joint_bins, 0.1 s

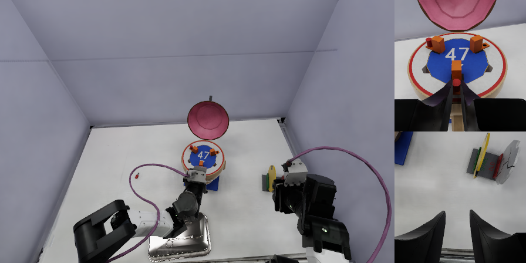R joints -16 41 51 -50 -15 -13, 216 -327 220, 77 5 -64, 7 -100 1, 34. L joints -61 114 55 64 -49 4, 351 -63 171, 98 -22 4, -22 -98 0, 11. Camera -46 -53 878, 65 -1 -76, -4 -100 -2

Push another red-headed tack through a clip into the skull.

128 128 128 128 128 128 101 128 128 128 129 126 128 94
